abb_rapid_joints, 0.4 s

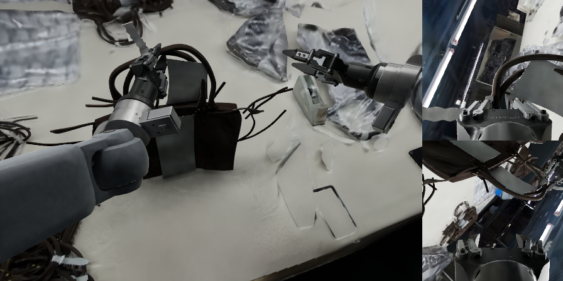R joints -108 -14 83 106 -22 26 -7, 578 -215 551, 71 66 -24, -25 55 79, 70. L joints -86 -63 121 -119 -82 15 -36, 628 66 572, 95 -30 -9, -18 -29 -94, 23. Camera 95 44 1008, 54 -9 -83, -16 -99 0
T_ROB_R: MoveAbsJ [-108.2,-14.2,83.4,106.1,-22.4,25.5,-7.3], vmax, fine, tool0;
T_ROB_R: g_MoveTo 69.8;
T_ROB_L: MoveAbsJ [-86.5,-62.6,121.3,-118.8,-81.7,15.4,-36.3], vmax, fine, tool0;
T_ROB_L: g_MoveTo 22.7;

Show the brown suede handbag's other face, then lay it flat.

T_ROB_R: MoveAbsJ [-109.3,-19.0,83.9,102.1,-26.9,27.5,-3.0], vmax, fine, tool0;
T_ROB_R: g_MoveTo 69.7;
T_ROB_L: MoveAbsJ [-89.5,-60.6,119.0,-117.0,-81.2,17.0,-31.0], vmax, fine, tool0;
T_ROB_L: g_MoveTo 0.0;
